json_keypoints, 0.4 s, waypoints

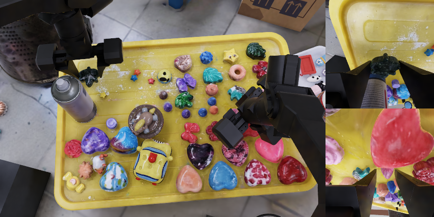R 323 -226 15, 25 30 -92, -86 51 -6, 32. L 313 140 47, -24 -8 -97, 35 -94 0, 47. Camera 70 -109 679, 31 8 -95, 24 -97 0
{"right": {"points": [293.6, -262.1, 125.1, 345.7, -239.3, 16.2, 301.0, -212.5, 13.0]}, "left": {"points": [342.2, 149.6, 162.9, 324.8, 108.4, 46.7, 301.8, 170.8, 47.0]}}

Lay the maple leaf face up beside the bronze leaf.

{"right": {"points": [284.0, -264.8, 155.0, 337.9, -242.8, 46.3, 289.4, -213.8, 42.9]}, "left": {"points": [345.5, 126.9, 164.6, 321.4, 91.7, 48.5, 324.7, 151.2, 45.1]}}
